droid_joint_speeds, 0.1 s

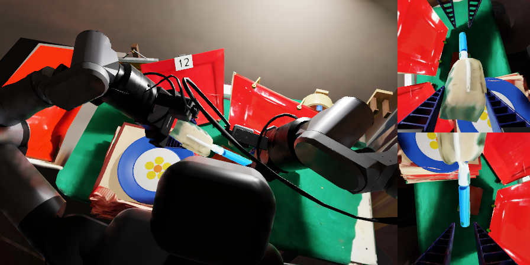R joints 3 -140 -48 -126 37 -52 59, 300 -75 205, 25 43 -87, 97 -9 24, 34. L joints -94 87 -40 -115 -52 -76 -54, 307 78 247, 13 -62 -77, -96 12 -27, 64. Camera -76 -40 843, 55 13 -83, 24 -97 0

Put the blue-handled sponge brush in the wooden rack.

[0.09, -0.42, -0.09, 0.04, -0.05, 0.26, 0.21, 0.67, 0.00, 0.01, 0.00, 0.00, 0.00, 0.00, 0.00, 0.77]
